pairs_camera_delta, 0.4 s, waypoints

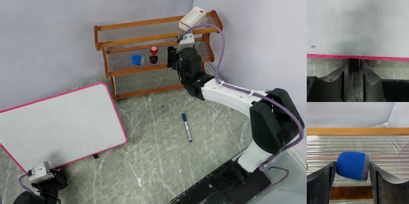R 100 -213 744, -16 -78 60, 99 -15 6, 52. L -396 285 693, -33 -56 76, 93 -34 16, 16. Camera 767, 0 -42 -91

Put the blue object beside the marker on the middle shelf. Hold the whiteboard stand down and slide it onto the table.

R: position x=-6 y=-9 z=+8 rotation rx=+0.3 ry=-0.8 rz=-1.1 grip=-23 | L: rotation rx=-0.1 ry=+0.0 rz=+0.0 grip=-16
